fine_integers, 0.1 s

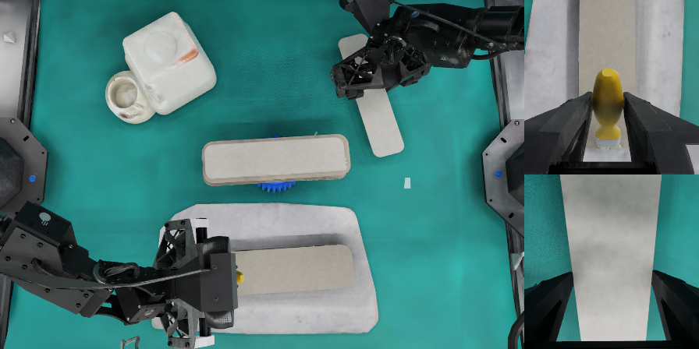R 155 -185 45, -1 -2 -100, 26 -96 2, 55. L -165 47 167, 4 -61 -79, -100 -7 0, 20. Camera -153 3 811, 20 0 -98, 1 -100 0
15532,-18539,4488,30918,4161,-186,5478,-16471,4731,16651,19152,-17928,6530,1978

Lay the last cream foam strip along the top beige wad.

15628,-18336,4705,31001,4196,-81,4358,-16460,4738,16647,19151,-17929,6531,796
